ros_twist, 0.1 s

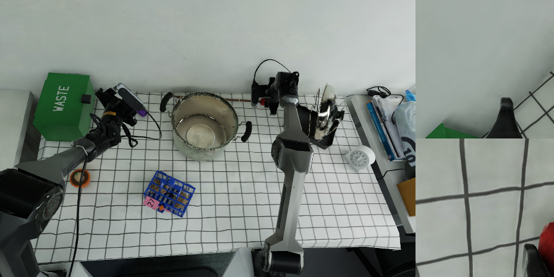R 576 -422 37, 29 -12 -95, 95 -6 30, 30. L 518 121 143, 89 -11 -43, -39 -67 -64, 59. Camera -1 12 864, 44 -19 -88, -10 -98 16

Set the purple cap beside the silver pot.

right_twist: {linear: {x: 0.000, y: 0.000, z: 0.000}, angular: {x: 0.00, y: 0.00, z: 0.00}}
right_gripper: {position: 0.000}
left_twist: {linear: {x: 0.017, y: -0.024, z: -0.055}, angular: {x: -0.48, y: 0.49, z: -0.02}}
left_gripper: {position: 0.060}
